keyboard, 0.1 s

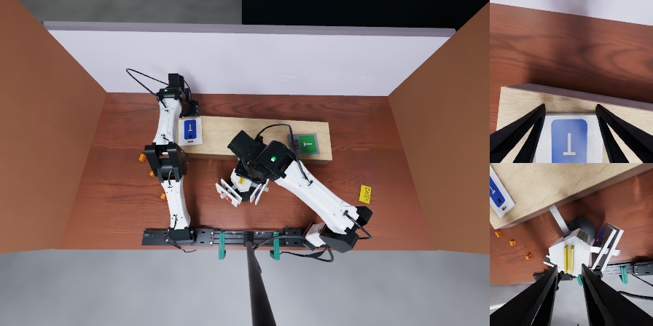R 17 637 194, -21 97 16, 91 25 -33, 35. L -256 785 536, -3 93 36, 99 -1 11, 70. Camera 896, 1 94 34, 100 -1 0

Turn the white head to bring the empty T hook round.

R> f2 s1
